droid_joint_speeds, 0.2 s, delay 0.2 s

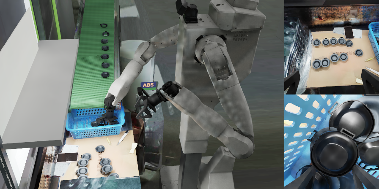R joints -50 -34 94 66 -67 -45 1, 568 -157 37, 10 12 -99, 66 -75 -2, 54. L joints -24 34 -1 -151 70 54 -59, 383 241 474, 79 1 -61, 1 -100 -1, 89. Torso joints -106. Base. Head -6 61. Camera 434 1464 1418, -5 -82 -56, -100 6 0

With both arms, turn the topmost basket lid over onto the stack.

[-0.02, -0.09, -0.07, 0.25, -0.11, -0.18, -0.14, 0.46, -0.15, 0.01, 0.18, 0.06, 0.10, -0.22, 0.61, 0.01, 0.000, 0.000, 0.000, 0.00, 0.00, 0.00]
